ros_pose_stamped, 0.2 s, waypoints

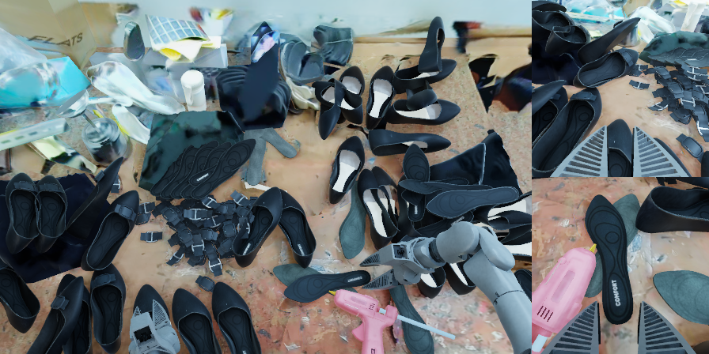R 412 -327 28, 4 51 -86, 100 1 5, 51. L 306 227 130, 71 30 -64, 39 -92 -1, 30. Camera 24 -43 1277, 49 -1 -87, -2 -100 1
right_pose: {position: {x: 0.4117, y: -0.3267, z: 0.0284}, orientation: {x: -0.675, y: -0.689, z: -0.203, w: 0.169}}
right_gripper: {position: 0.0511}
left_pose: {position: {x: 0.3063, y: 0.2270, z: 0.1296}, orientation: {x: -0.887, y: -0.178, z: -0.417, w: 0.087}}
left_gripper: {position: 0.0303}

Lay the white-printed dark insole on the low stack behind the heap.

right_pose: {position: {x: 0.4097, y: -0.3203, z: 0.0225}, orientation: {x: -0.676, y: -0.690, z: -0.200, w: 0.166}}
right_gripper: {position: 0.0468}
left_pose: {position: {x: 0.3061, y: 0.2267, z: 0.1294}, orientation: {x: -0.887, y: -0.178, z: -0.416, w: 0.087}}
left_gripper: {position: 0.0307}
